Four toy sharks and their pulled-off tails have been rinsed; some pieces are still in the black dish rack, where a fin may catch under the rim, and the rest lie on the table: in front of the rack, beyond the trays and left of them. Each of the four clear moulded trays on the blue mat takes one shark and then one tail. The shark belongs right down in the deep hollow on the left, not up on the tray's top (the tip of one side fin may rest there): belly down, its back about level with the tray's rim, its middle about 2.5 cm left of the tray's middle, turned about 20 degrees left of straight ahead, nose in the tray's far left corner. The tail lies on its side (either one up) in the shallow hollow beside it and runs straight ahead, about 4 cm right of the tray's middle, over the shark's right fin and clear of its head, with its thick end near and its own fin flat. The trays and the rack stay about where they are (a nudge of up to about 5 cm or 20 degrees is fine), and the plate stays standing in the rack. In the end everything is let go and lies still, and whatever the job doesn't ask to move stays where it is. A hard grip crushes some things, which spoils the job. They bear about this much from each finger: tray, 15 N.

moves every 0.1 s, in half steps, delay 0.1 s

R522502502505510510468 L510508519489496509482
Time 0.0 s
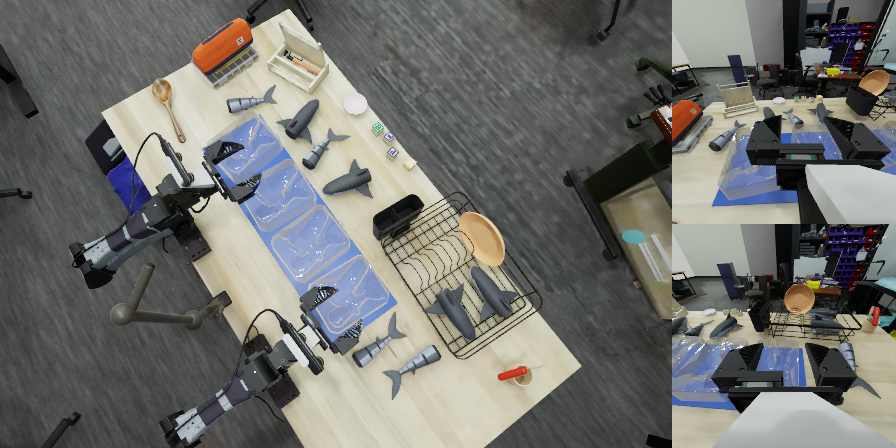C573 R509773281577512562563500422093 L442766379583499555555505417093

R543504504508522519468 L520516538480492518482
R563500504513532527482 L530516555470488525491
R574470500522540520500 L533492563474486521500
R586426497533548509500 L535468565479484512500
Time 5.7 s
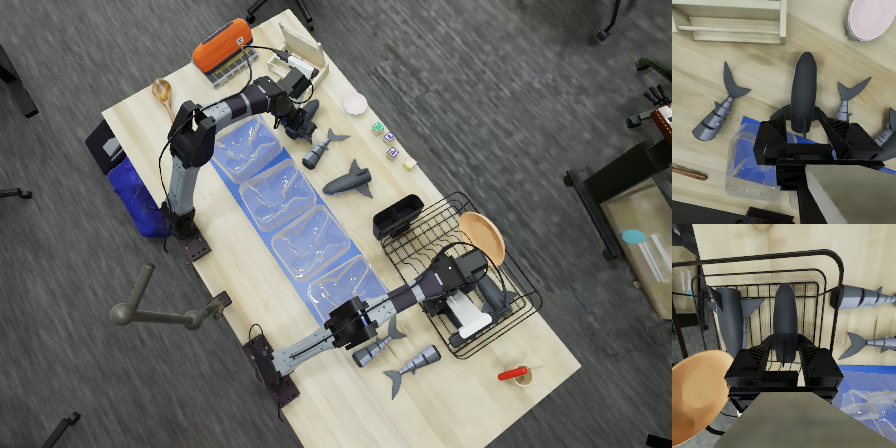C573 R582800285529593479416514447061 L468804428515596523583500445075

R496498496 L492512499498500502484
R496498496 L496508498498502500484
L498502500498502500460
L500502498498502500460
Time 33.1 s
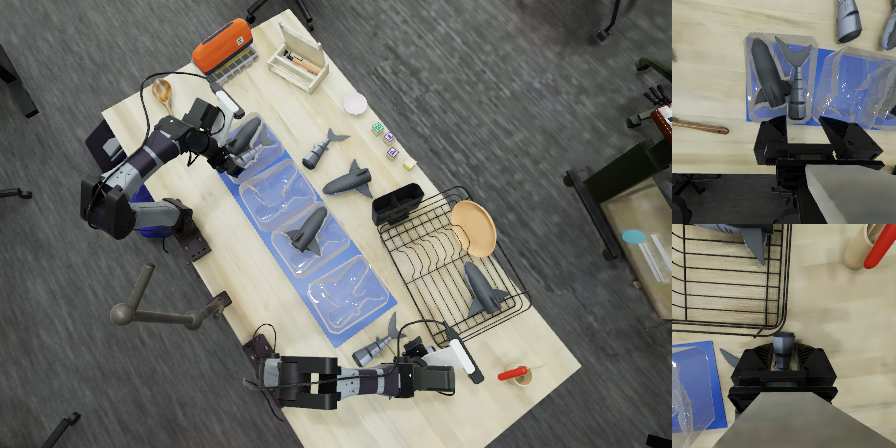C573 R565807249542588523549500413045 L427786390531593517561494421074

R458404498498484496490 L571498470491500511500
R465422492496476498490 L570504479491496513500
R475436489496468498490 L577492490497494508500
R484442482496464496490 L584486497501496506500
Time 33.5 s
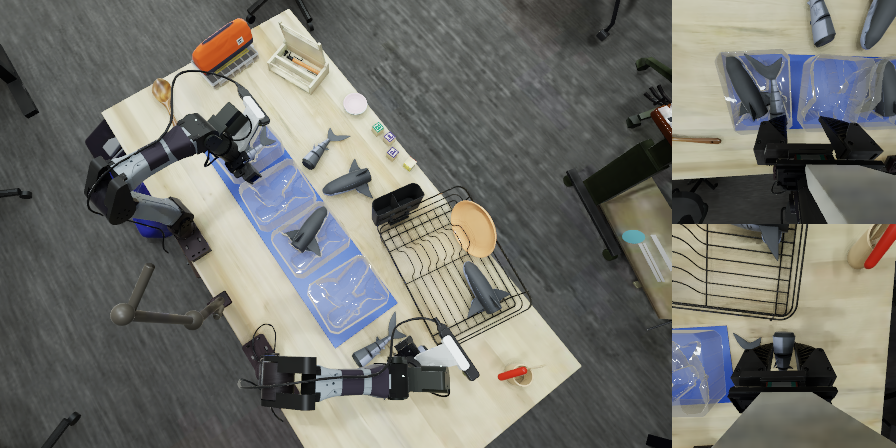C573 R559799249537590524557499418045 L439789384525596509555494417074

R484448480496460496490 L586486497503496506500
R482454484498458496490 L588488497502498504500
R482460486498456498490 L590488497502498504500
R482468486498456500490 L590488497502498504500
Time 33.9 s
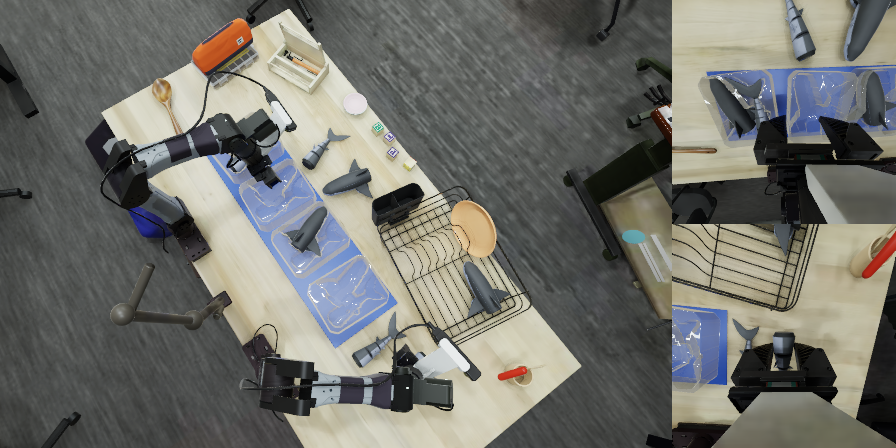C573 R557795244533590527569496428045 L453790381521598507551496414074

R480472486496456502490 L590490497501498506500
R478476486496456502490 L586490493501500506500
R476474486498456502490 L581492490499500508500
R476474486498458502490 L577494486499502510500
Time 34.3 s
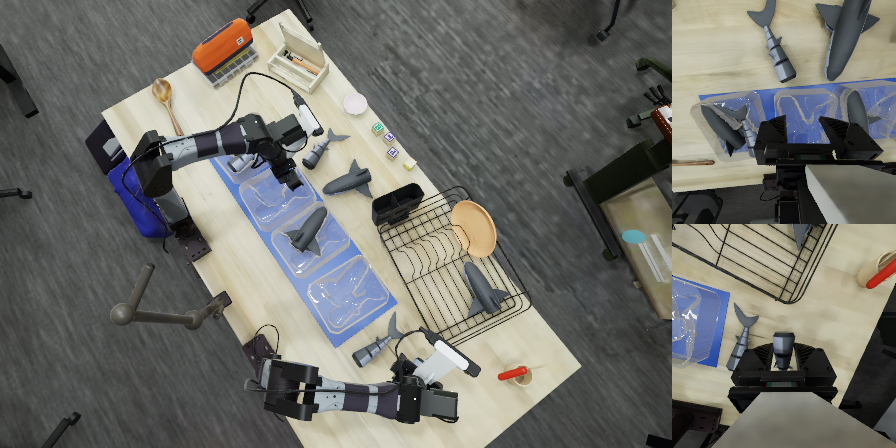C573 R555793241526592529582495442045 L469791380519598506547497412074

R476474486498458504490 L577494486499502510500
R474474487498458504490 L575496486499502512500
R474474487498458504490 L573498484499502514500
R470474487500458504490 L571498485497502514500
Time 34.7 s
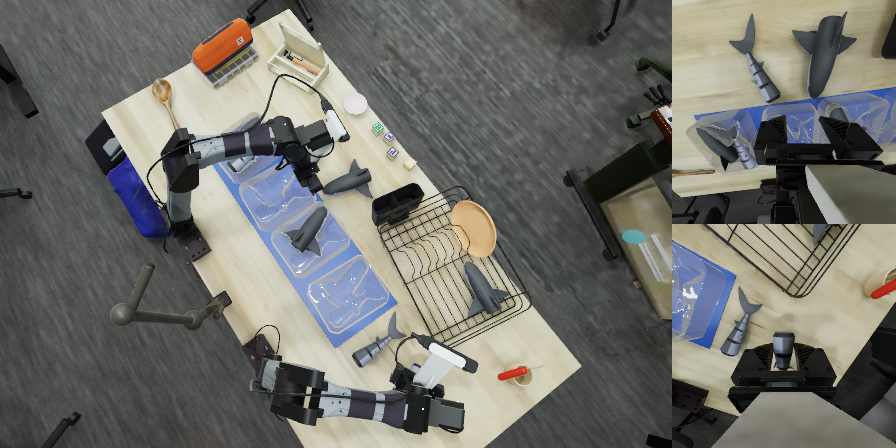C573 R554792237519594529591494458045 L485791377516599505542498410074

R470474485498458504490 L561500484497502514500
R470474485499460506490 L545500485497502514500
R470476487499464506490 L531498487497500514500
R471480489501470506490 L517496488499500514500
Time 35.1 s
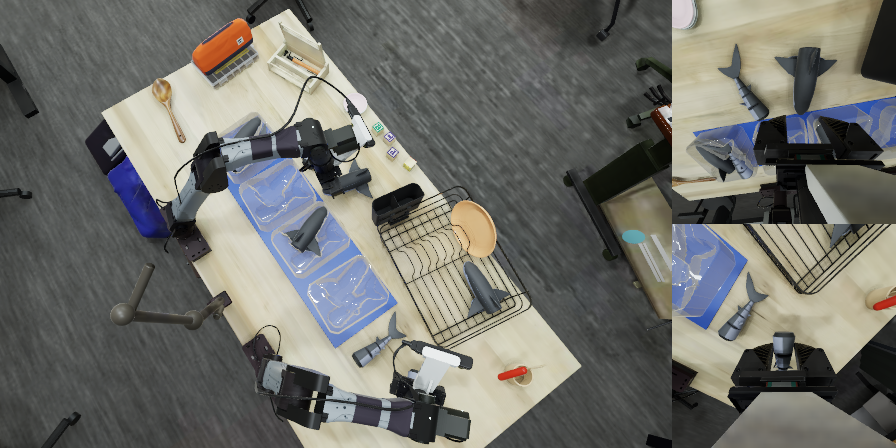C573 R553790234514594530597494475045 L498792375514599504538498408074

R468480483499468506490 L501496492499498512500
R468480481497466506490 L485496495499496512500
R472478479495466507490 L482496498499494510500
R470480485497472506490 L486496501501494508500
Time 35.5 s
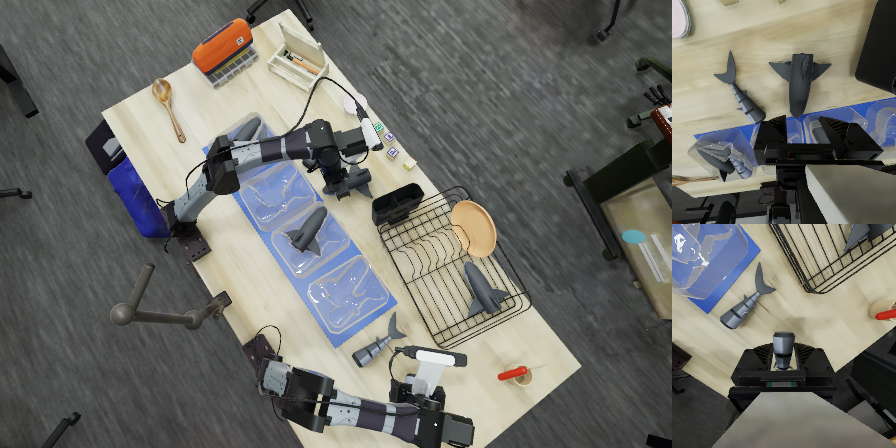C573 R551789232508595530599495490045 L499792374511599503537498407074

R470480485497474508490 L490496501501494506500
R468482485499474508490 L490498503501494506500
R470480483497474508490 L492498503
R468480483497474508490 L494498501
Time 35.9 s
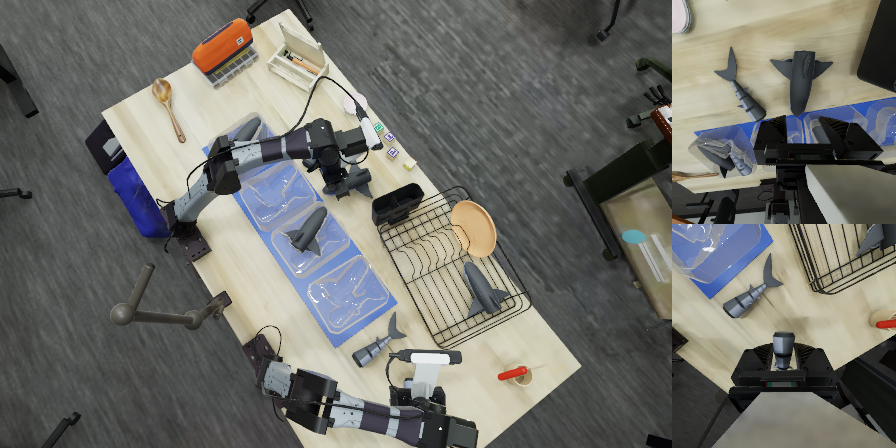C573 R550788230504596528600495502045 L498792374509600503539499408074

R471482489499482508490 L496500500
R473484493501488508490
R476486497503494508490
R478486498503496506490
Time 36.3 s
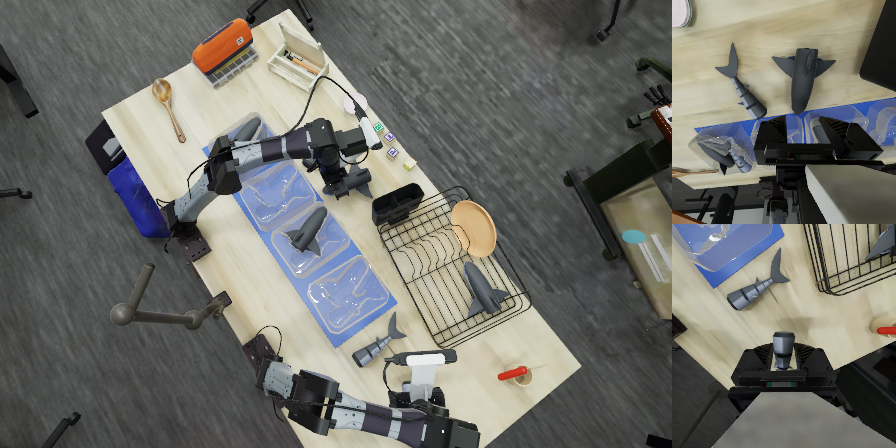C573 R549788229501596526600497509045 L498792374508600503540500408074

R480484498503498506490
R480484498503498506490
R484484498
R488488499
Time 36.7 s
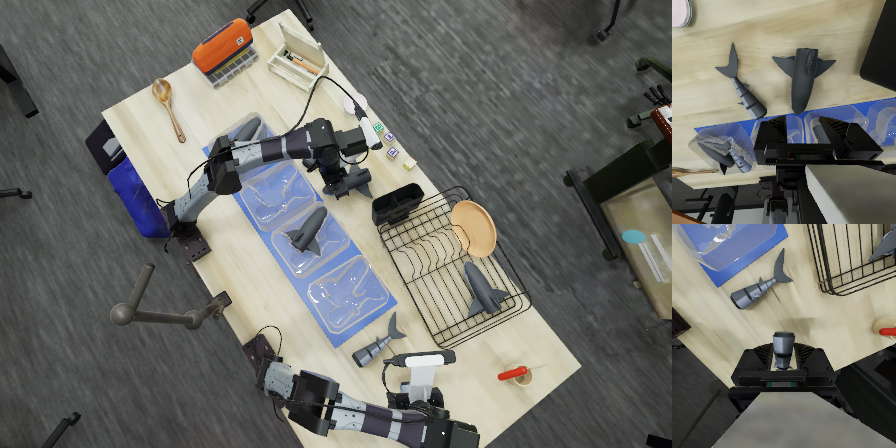C573 R547787228499596527600498510045 L498792374508600503540500408074

R490494503
R494498503
hold
hold
